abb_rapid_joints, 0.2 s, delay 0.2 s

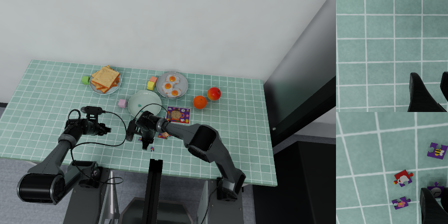R joints 63 123 -88 -1 61 -20, 185 68 27, 0 -1 -100, 99 -11 0, 18. L joints 3 59 -23 -5 39 7, 194 300 81, 34 0 -94, -1 -100 0, 27. Camera -153 -37 979, 46 3 -89, 9 -100 2
T_ROB_R: MoveAbsJ [63.4,123.0,-87.9,-0.6,60.6,-20.5], vmax, fine, tool0;
T_ROB_R: g_MoveTo 17.5;
T_ROB_L: MoveAbsJ [2.6,59.4,-23.4,-5.5,38.6,7.3], vmax, fine, tool0;
T_ROB_L: g_MoveTo 27.4;

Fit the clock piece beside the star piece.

T_ROB_R: MoveAbsJ [63.4,122.1,-89.4,-0.5,62.4,-20.5], vmax, fine, tool0;
T_ROB_R: g_MoveTo 15.3;
T_ROB_L: g_MoveTo 28.2;
